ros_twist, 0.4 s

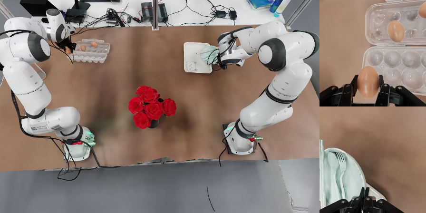R 524 -462 78, 42 18 -89, -84 -30 -45, 4. L 645 664 112, 6 20 -98, -10 -97 -21, 43. Camera -301 24 1160, 40 -3 -91, -4 -100 1

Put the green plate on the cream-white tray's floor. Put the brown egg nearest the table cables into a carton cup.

right_twist: {linear: {x: 0.072, y: 0.096, z: -0.001}, angular: {x: 0.00, y: 0.01, z: -0.19}}
right_gripper: {position: 0.000}
left_twist: {linear: {x: -0.001, y: 0.000, z: 0.000}, angular: {x: 0.00, y: 0.01, z: 0.00}}
left_gripper: {position: 0.042}
